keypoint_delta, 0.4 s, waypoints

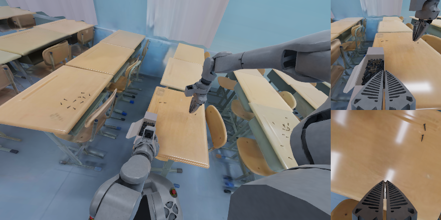R 273 570 557, 0 100 0, -18 0 98, 5. L 23 558 344, 14 60 79, 98 0 -18, 2. Base. Head -18 48. Camera 613, 12 72 68, 99 -17 0

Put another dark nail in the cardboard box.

R379448443495499492497501482 L500500500495500501504500499 B500500500 E500500
